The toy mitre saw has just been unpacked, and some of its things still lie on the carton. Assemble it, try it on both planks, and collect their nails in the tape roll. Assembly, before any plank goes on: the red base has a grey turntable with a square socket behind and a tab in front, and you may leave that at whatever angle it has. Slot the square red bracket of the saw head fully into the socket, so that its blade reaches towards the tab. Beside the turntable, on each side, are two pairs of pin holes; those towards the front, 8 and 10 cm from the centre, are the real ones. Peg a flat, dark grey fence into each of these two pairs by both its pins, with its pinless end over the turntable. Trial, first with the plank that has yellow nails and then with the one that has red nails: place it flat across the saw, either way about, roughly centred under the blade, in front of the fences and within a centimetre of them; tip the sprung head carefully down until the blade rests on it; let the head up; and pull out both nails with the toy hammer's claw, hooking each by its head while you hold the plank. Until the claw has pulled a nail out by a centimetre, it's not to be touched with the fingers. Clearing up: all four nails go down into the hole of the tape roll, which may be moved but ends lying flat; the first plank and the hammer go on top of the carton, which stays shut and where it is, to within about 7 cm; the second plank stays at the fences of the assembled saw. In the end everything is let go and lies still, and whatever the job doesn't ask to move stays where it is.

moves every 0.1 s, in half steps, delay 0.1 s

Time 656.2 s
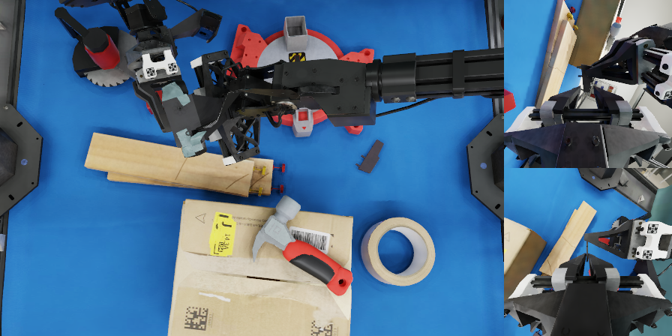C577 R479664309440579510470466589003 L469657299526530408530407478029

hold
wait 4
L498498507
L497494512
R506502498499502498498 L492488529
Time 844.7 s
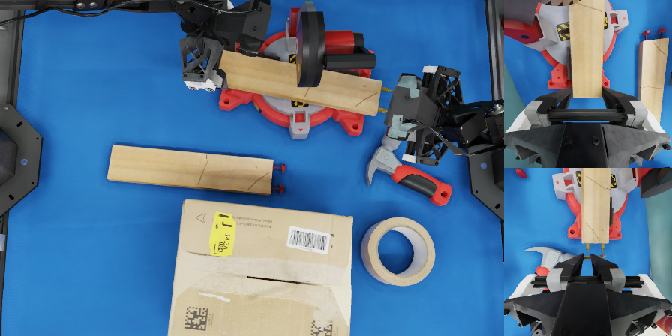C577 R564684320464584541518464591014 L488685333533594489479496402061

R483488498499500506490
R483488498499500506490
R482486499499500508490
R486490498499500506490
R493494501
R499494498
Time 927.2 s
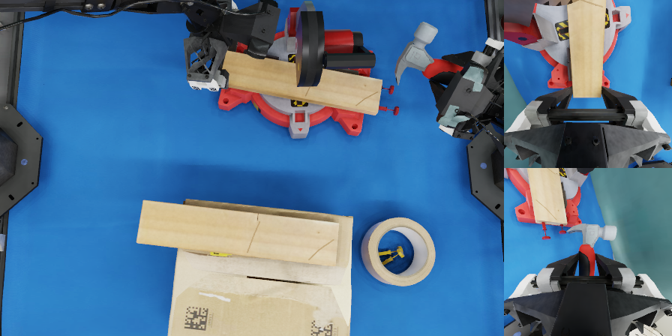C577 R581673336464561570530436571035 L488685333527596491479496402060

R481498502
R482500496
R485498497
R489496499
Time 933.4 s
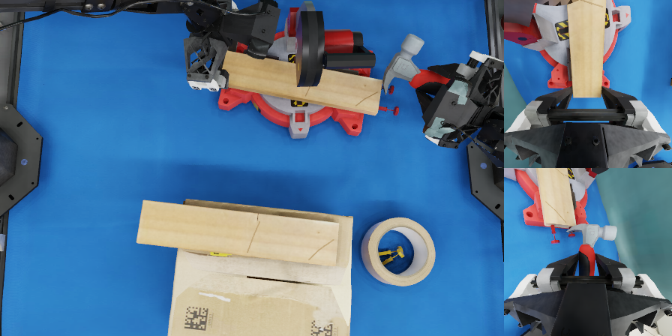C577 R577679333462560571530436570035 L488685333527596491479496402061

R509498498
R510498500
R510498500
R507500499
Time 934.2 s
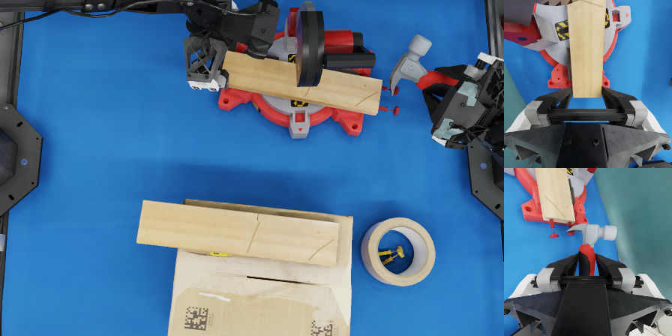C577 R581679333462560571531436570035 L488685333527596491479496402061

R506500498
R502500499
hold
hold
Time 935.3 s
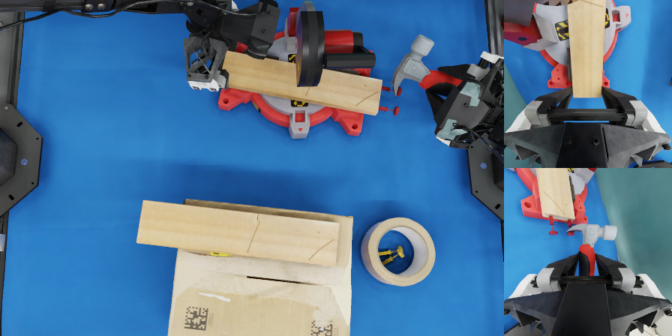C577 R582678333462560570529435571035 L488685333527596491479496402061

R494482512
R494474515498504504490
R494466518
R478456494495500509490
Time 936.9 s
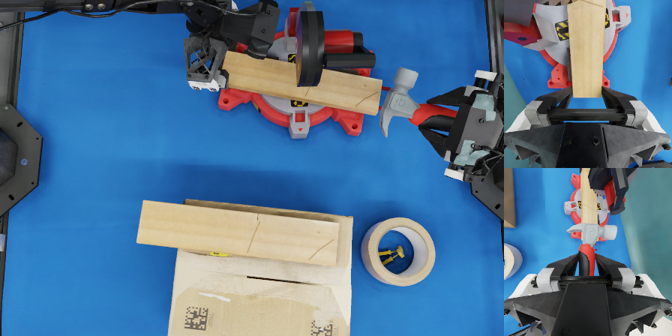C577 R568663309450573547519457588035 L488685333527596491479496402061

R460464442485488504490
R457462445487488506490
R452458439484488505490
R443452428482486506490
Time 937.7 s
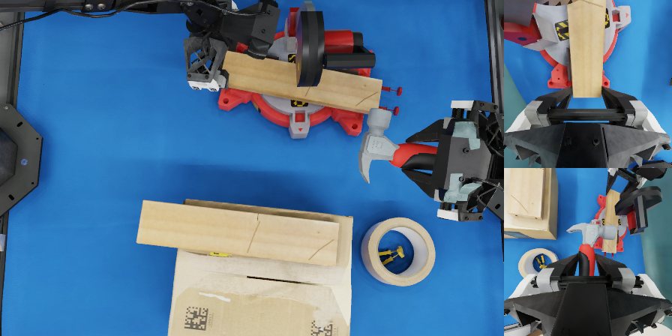C577 R556655291446579529508470595035 L488685333527596491479496402061

R451462444487488506490
R451464444487490506490
R445464436488488504490
R436460425487486506490
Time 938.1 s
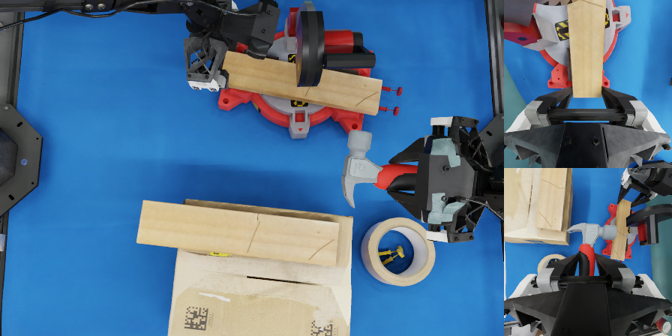C577 R548652282446582522502476597035 L488685333527596491479496402061

R451464441489490506490
R450468440488490504490
R444468432488488504490
R438466421487488503490
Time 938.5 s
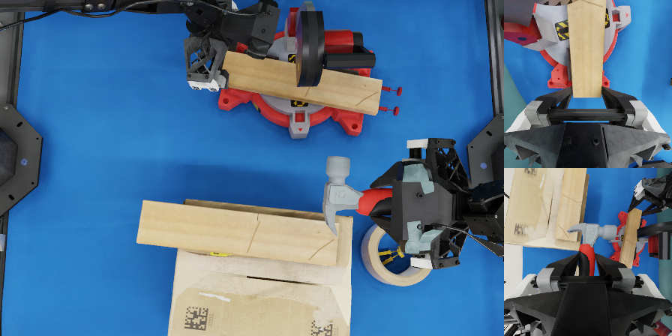C577 R541650273447584515497480598035 L488685333527596491479496402061

R455468439488490504490
R452468439488490504490
R447470432487488506490
R438470421485486504490
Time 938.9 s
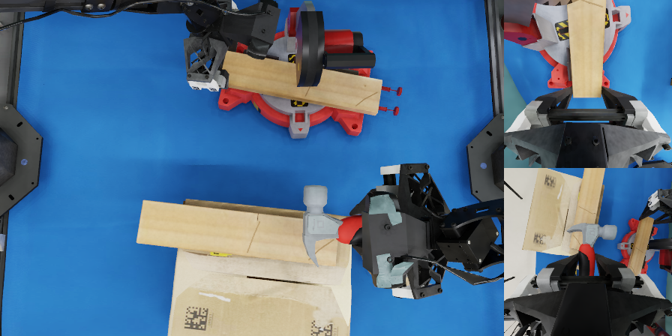C577 R533650264449586509491484598035 L488685333527596491479496402061

R455470439487490506490
R452476439485490507490
R444482435485488507490
R435486427484486505490
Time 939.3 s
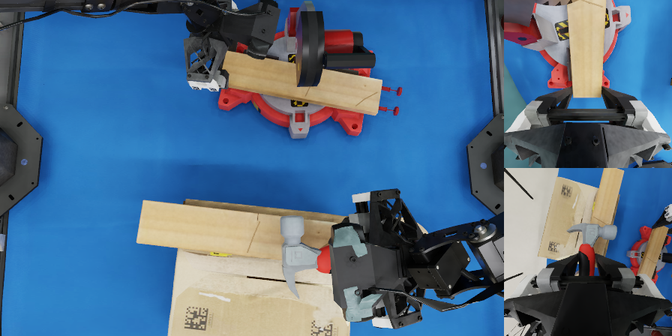C577 R526651254451587502485490598035 L488685333527596491479496402061

R452478446488490507490
R450488453488492507490
R443498450485490507490
R440504450485490507490
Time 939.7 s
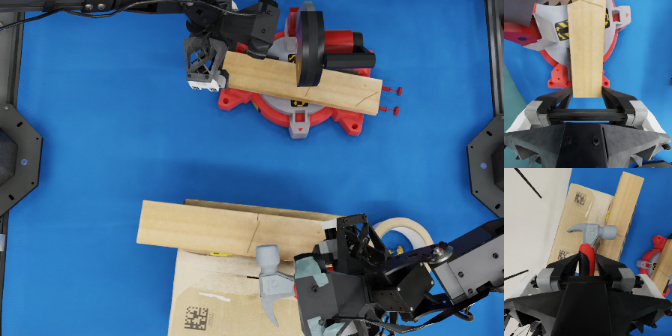C577 R519656246454588495479495598035 L488685333527596491479496402061

R452490464486494508490
R459490477489496509490
R464492483489498509490
R466494483492498509490
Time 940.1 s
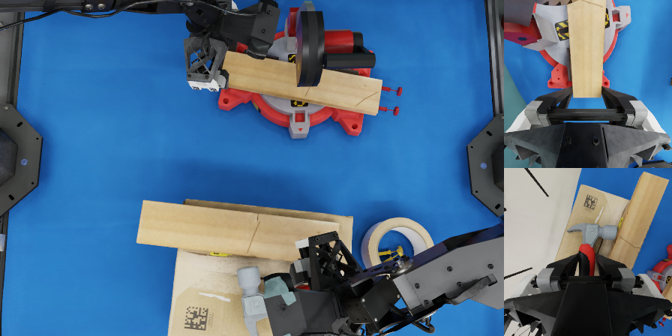C577 R515661242455589490475498597035 L488685333527596491479496402061

R469486486492500509490
R475482487493500511490
R478480492493500511490
R481482492493500511490
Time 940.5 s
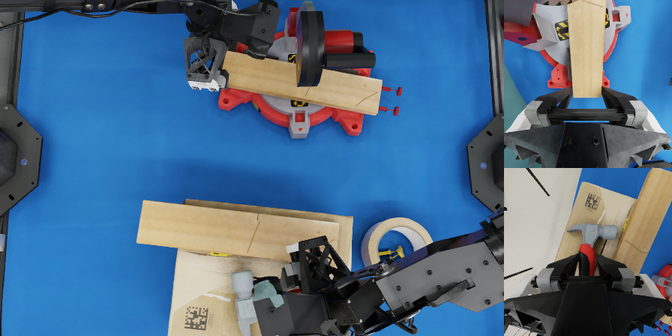C577 R513665240455589489475499597035 L488685333527596491479496402061

R485484494493500511490
R486488496493500508490
R489494496495500507490
R490490497495500507490
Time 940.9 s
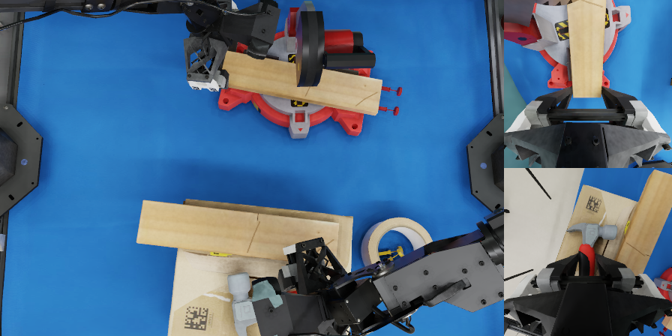C577 R512665240454588488475500597035 L488685333527596491479496402061

R492488499497500505490
R493488498
R493488498
R493488498
R493486498
R493486498
R494488499
R494488499
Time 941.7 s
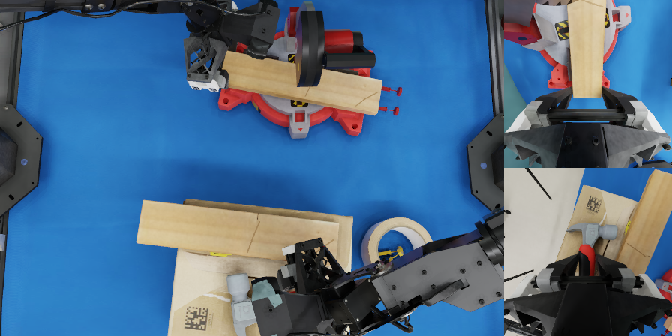C577 R511666240453587487475501597035 L488685333527596491479496402061

R494488499
R494488499
R494488499
R494488499
R494488499
R496488501
R496488501
R494488499
R494488499
R494488499498500504518
R496488501498500504518
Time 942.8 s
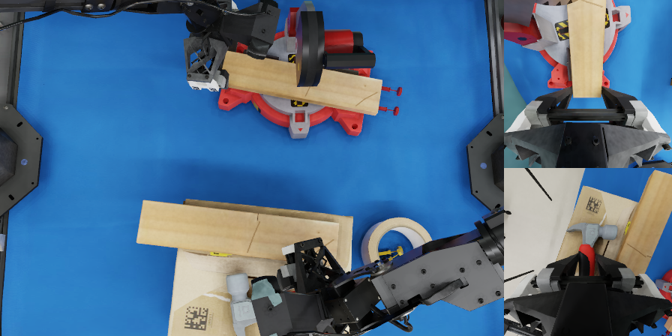C577 R511666240453587487475501597038 L488685333527596491479496402061

R496488501498500504514
R496488501
R497488500
R496486498
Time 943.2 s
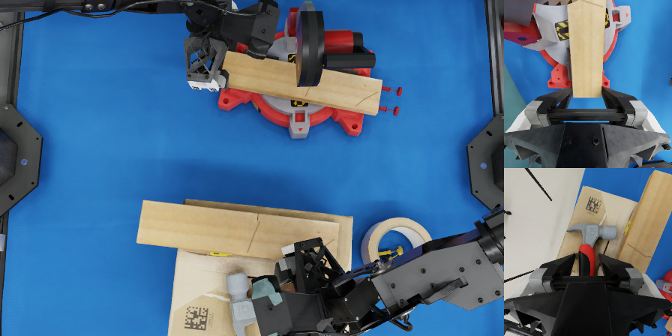C577 R511666240453587487475501597052 L488685333527596491479496402061

R496486498
R496486498
R496484498
R497476500
R499470498
R496456498
R495442497
R493428495496500508500
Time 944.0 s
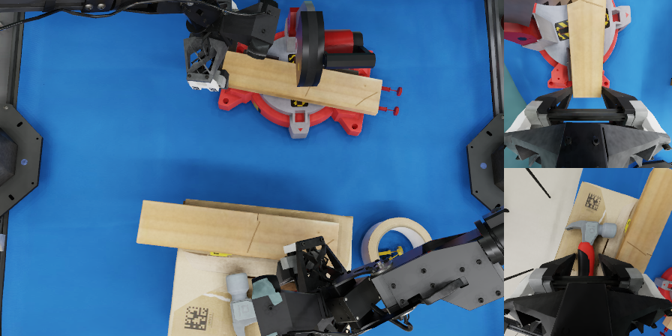C577 R512665240455588488475500597052 L488685333527596491479496402061

R493424495496500508500
R498424501496500508500
R505424509495500507500
R519428531493504508500
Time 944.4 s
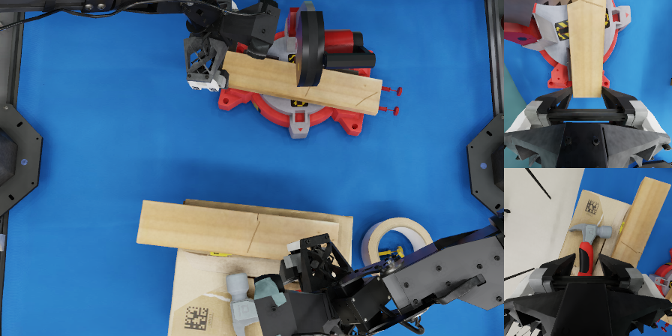C577 R514658241455589488475500597052 L488685333527596491479496402061

R530434551491506507500
R535448554491508507500
R539464559491508505500
R544474562492506503500
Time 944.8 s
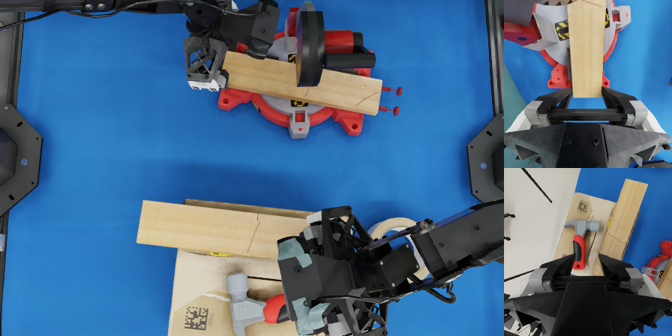C577 R519651250453587487479504598052 L488685333527596491479496402061

R546478565494508502500
R545484567495510504480
R546492565495508504480
R546494565495508504489
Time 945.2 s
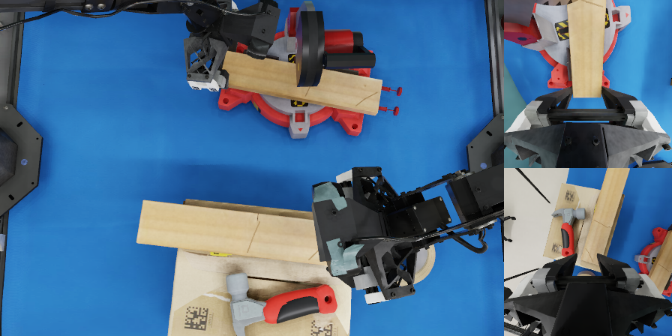C577 R528651262453587487483506598034 L488685333527596491479496402061

R545498567495510504500
R545502567495510504500
R546506565497510502500
R545510564497510502500
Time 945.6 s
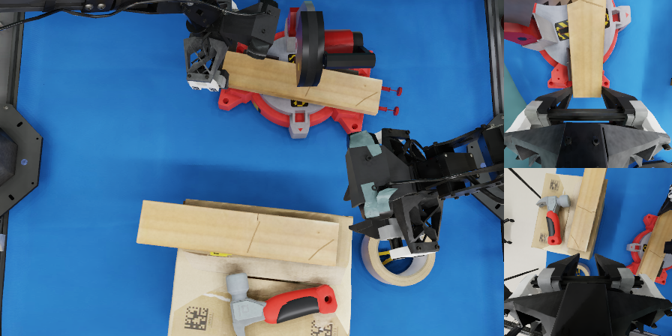C577 R537652274452587488489507599033 L488685333527596491479496402061

R544512562497510502500
R544516562497512502500
R544520562497512502500
R544522562500512503500
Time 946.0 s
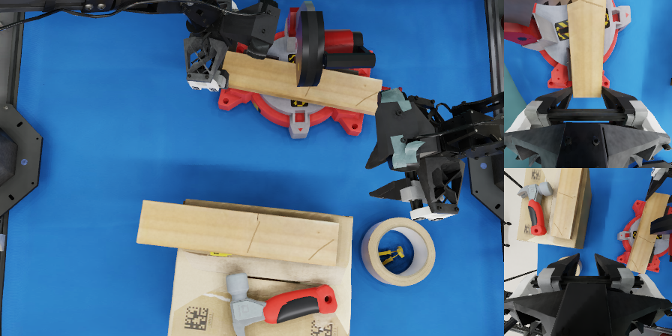C577 R545656286451587490495508600033 L488685333527596491479496402061

R544524562498512501500
R543526561498514501500
R545528561498514501500
R544528559501514502500
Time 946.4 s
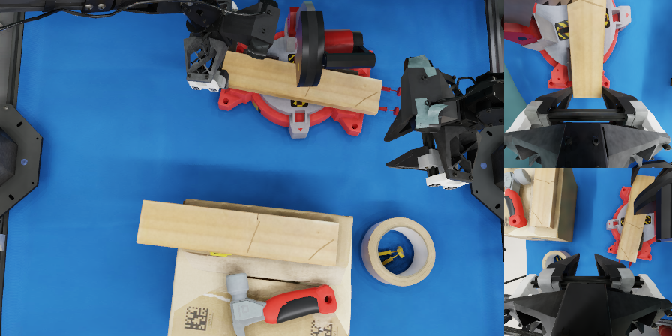C577 R554660297450586494501508600033 L488685333527596491479496402061

R541532559500516500500
R539536559500516500500
R537538560500516500500
R532540557500514500500
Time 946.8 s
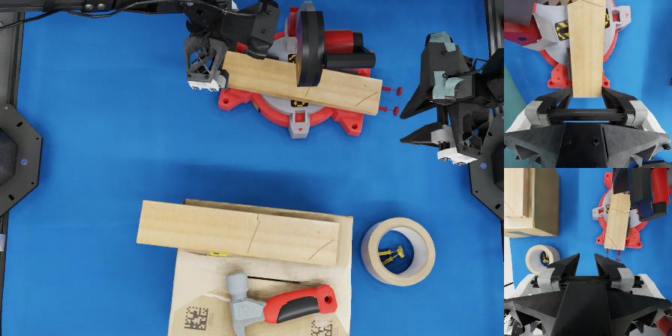C577 R562667308450586500509506599033 L488685333527596491479496402061

R527540547499514498500
R521536540497512500500
R516530533497510500500
R513526526497508500500
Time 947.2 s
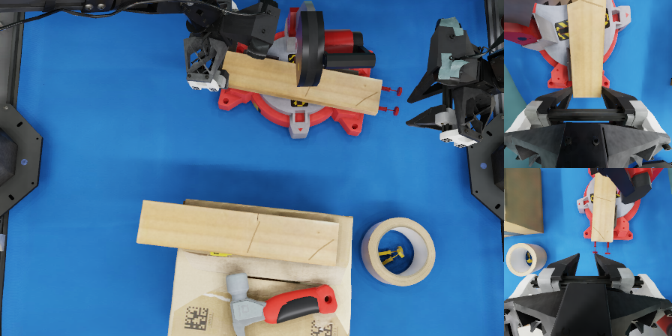C577 R566672316450586504515505599033 L488685333527596491479496402061

R505524516497506500500
R499522508
R495520507
R497520505
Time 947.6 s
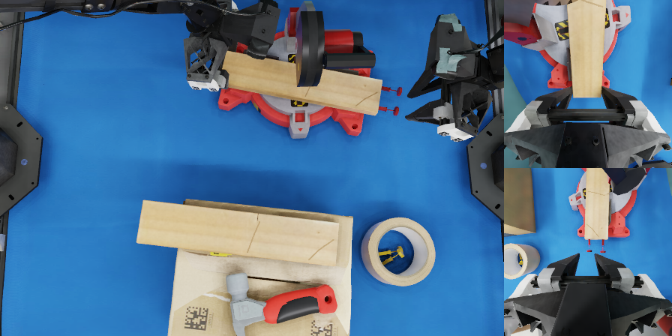C577 R567676319450586504517505598033 L488685333527596491479496402061

R497518505497504500500
R497518502
R495516504
R497512502
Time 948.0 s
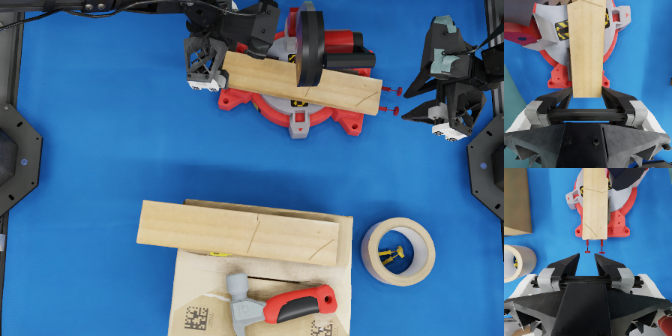C577 R567679320450586505518505598033 L488685333527596491479496402061

R499506498
hold
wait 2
R497508500
R496514501
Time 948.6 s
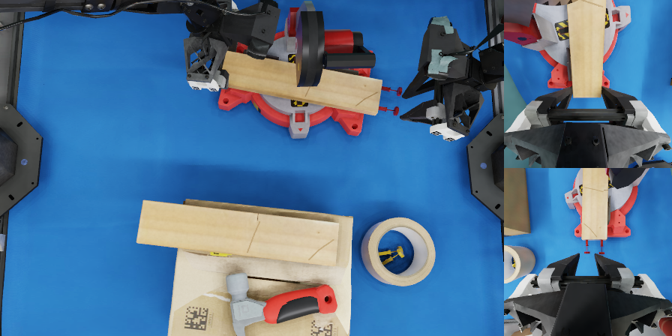C577 R566679320450586505518505598033 L488685333527596491479496402061

R493518501
R493518501
R493514498
R490512497
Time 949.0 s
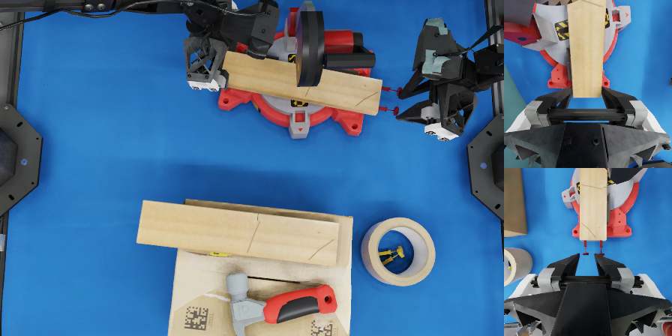C577 R566682321450586505520506598033 L488685333527596491479496402061

R491516495
R492516496
R493510495
R496506495
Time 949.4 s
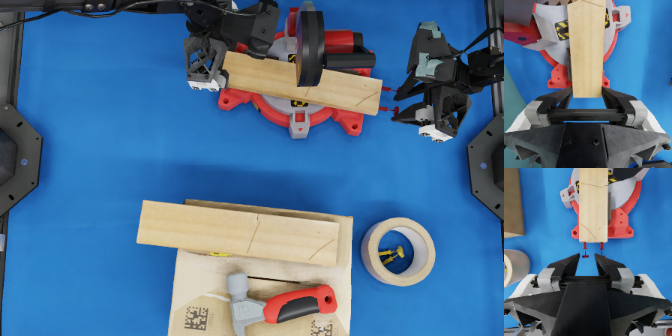C577 R564685321450586505520506598033 L488685333527596491479496402061

R496502495
R499502496
R498502494
R499502496
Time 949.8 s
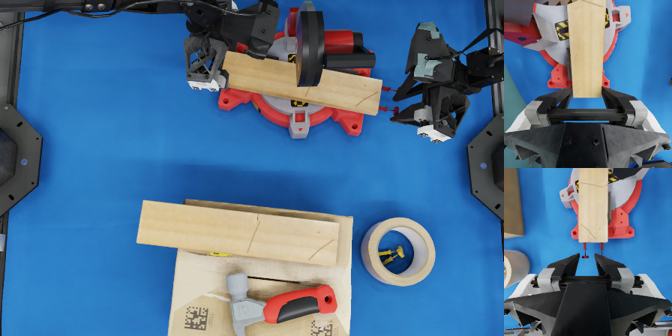C577 R564685321450586505520506598033 L488685333527596491479496402061

R499500496
R498500494
R499500496
R499500496
R499500496
R499500496
R499500496
R499500496
R499500496
R499500496
R499500496
R499500496
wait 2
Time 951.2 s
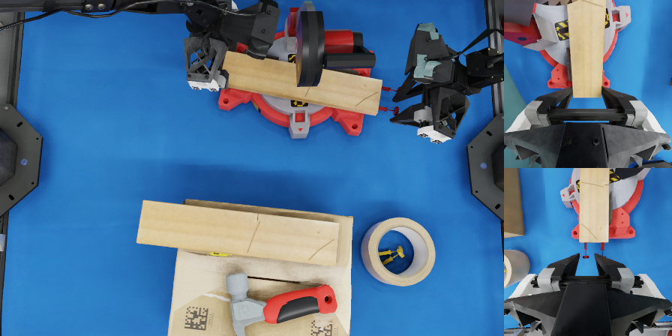C577 R564685320450586504519506598033 L488685333527596491479496402061

hold
R500500500500500500467
R497500500500500500467
R497500500500500500481
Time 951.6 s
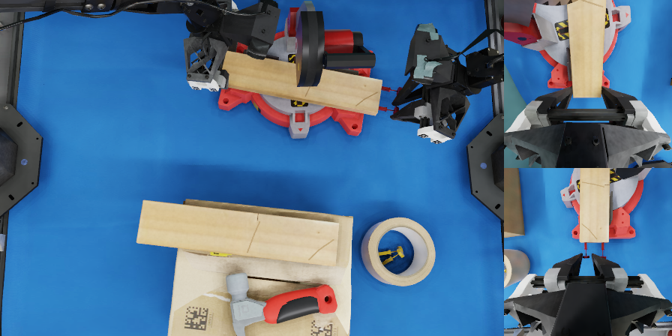C577 R564685320450586504519506598013 L488685333527596491480496402061

R498500501500500500488
R498500501500500500488
R498500501500500500488
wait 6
R507498499
R516498498
R520498497
R525500496
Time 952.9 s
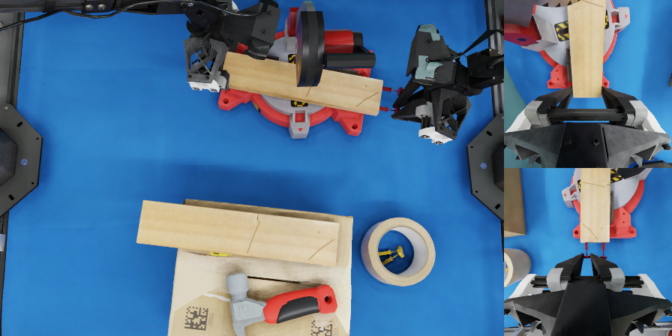C577 R565684319449586504518507598013 L489685332527596490480496402061

R532504498 L497502502
R537504499 L495502507
R546506497 L491502507
R555510492 L486504511
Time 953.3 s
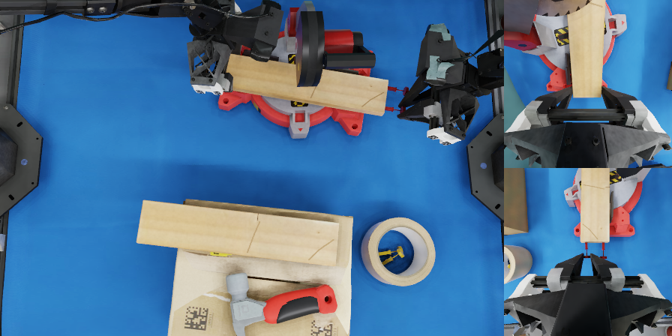C577 R568683319448585504517506598013 L490685331528595490480496402061

R552494472495496491490 L487504513
R535468457494488489490 L496500508
R518454430493476485490 L496502508
R504448415496466482490 L496500508
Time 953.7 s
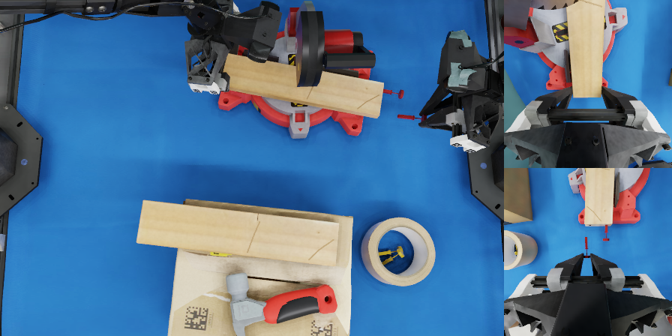C577 R576680311454589498514510599013 L489685332527596490478496402061

R488452413503460485490 L499498508
R479460422507462489490 L496500508
R478470436508466494490 L496500508
R475472439508470497490 L499500508
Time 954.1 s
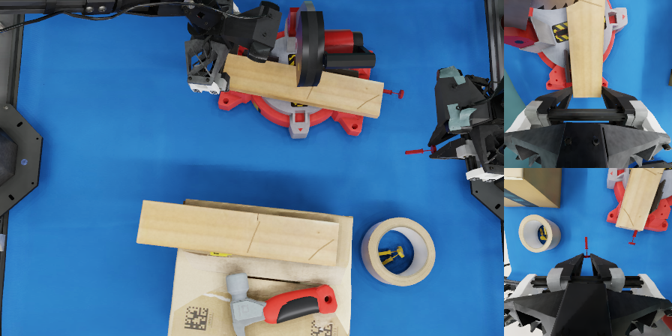C577 R574674296464593490492508599013 L489685332527596490478496402061

R472474433506470495490 L496500508
R472476433506470495490 L496500508
R473482430508470494490 L499500508
R472486428509472493490 L496500508
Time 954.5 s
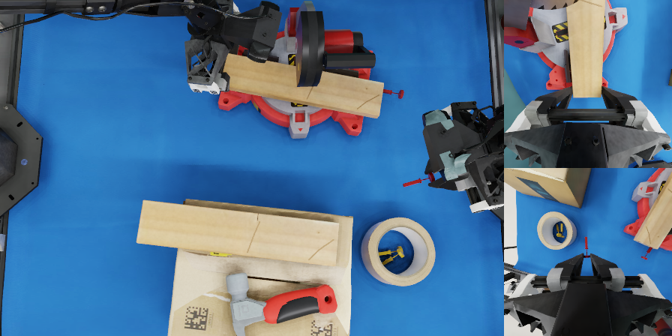C577 R570671285470594487476505597013 L489685332527596490478496402061

R470486427511472494490 L496500508
R470494429509474495490 L496500508
R473500437509476495490 L496500508
R475504446508480497490 L496500508
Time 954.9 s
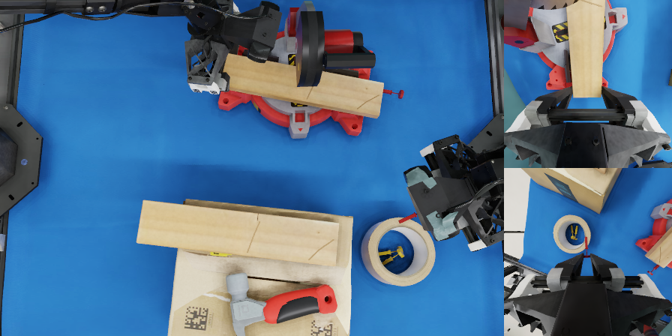C577 R567672272478597489460502592013 L489685332527596490478496402061

R479502453506484498490 L496500508
R480500465504490499490 L496500508
R483504475503492500490 L496500508
R485506484 L498500507
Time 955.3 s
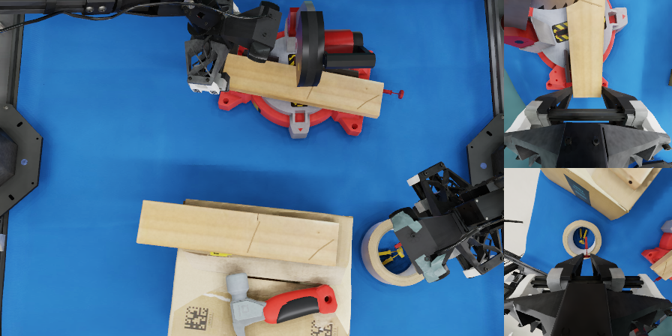C577 R565674266482598490453500588013 L489685332527596490478496402061

R487506487 L498500507
R487506487500498503490 L498500507
R489506489501496502490 L498500507
R489506489 L498500507
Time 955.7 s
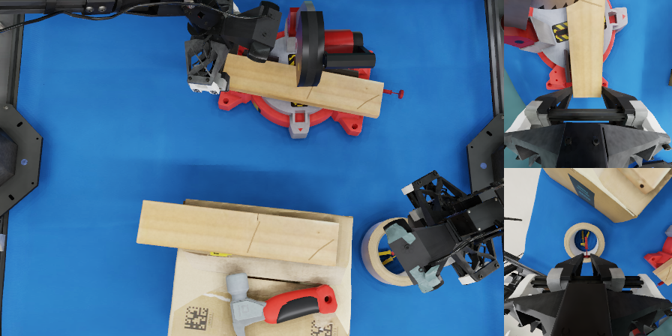C577 R565676264484598491451500587013 L488685332527596490478496402061

R487504487 L499500506
R488500491 L499500506
R488494494 L499500506
R490494497 L499500506
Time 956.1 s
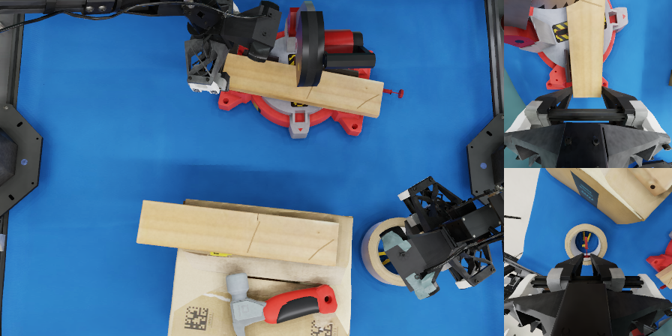C577 R564678263484598491450500587013 L488685332527596490478496402061

R490492497 L499500506
R490492497 L498500504
R490492497 L498500504
R490492497 L498500504
R490492497
R490492497 L502500496
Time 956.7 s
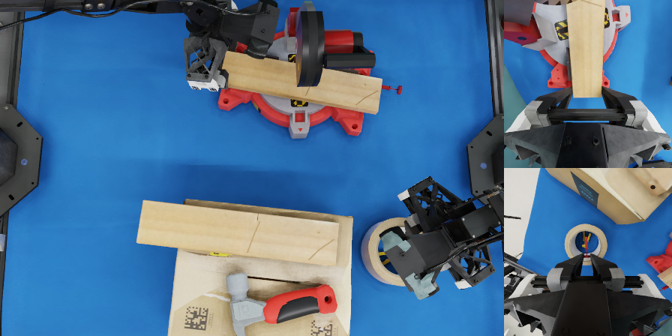C577 R564678263484598491450500587013 L488685333527596490479496402061

R493492498 L502500496
R494494499 L502500496
R496496498 L502500496
R496496498 L502500496
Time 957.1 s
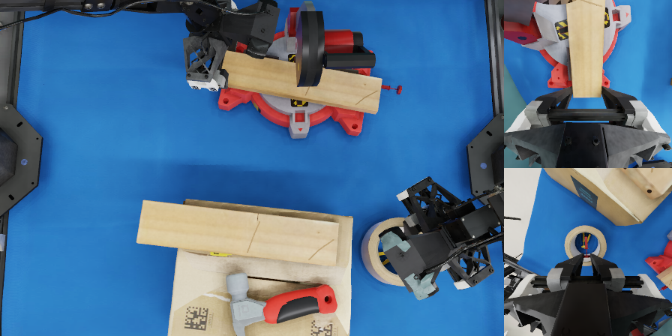C577 R563677262483598491450499587013 L488685333527596490479496402061

L503500495
L502500496
L502500496
R499512498 L502500496
R499528498 L502500496
R502538499 L502500496
R508540504 L502500496
R511536504 L502500496
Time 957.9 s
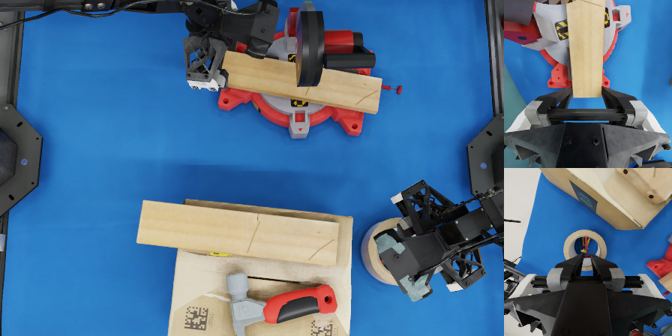C577 R561681262480598490451499587013 L488685333527596490479496402061

R512524506 L502500496
R515526506503498495490 L502500496
R515526506503498495490 L502500496
R512526506
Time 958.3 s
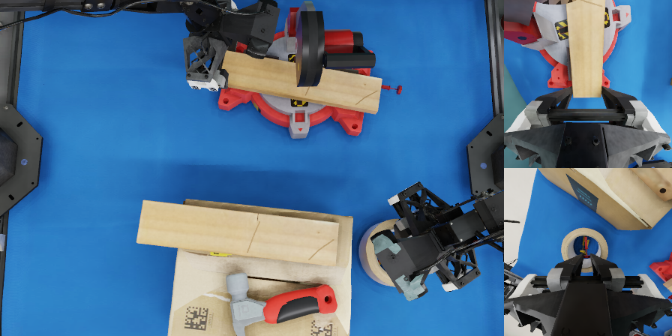C577 R561684262481598490451499587013 L488685333527596490479496402061

R511524504
R511520507
R512518506
R512516506
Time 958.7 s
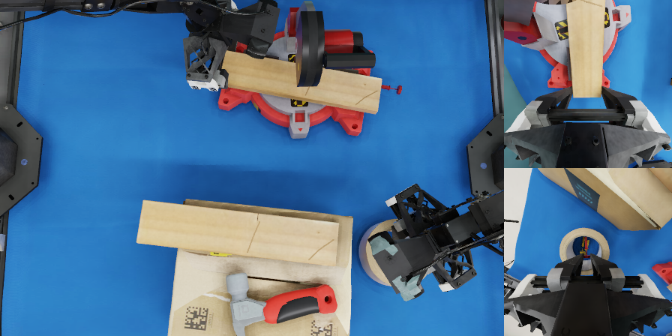C577 R561686262481598490451499587013 L488685333527596490479496402061

R512514506
R512512506
R512510506
R512508506
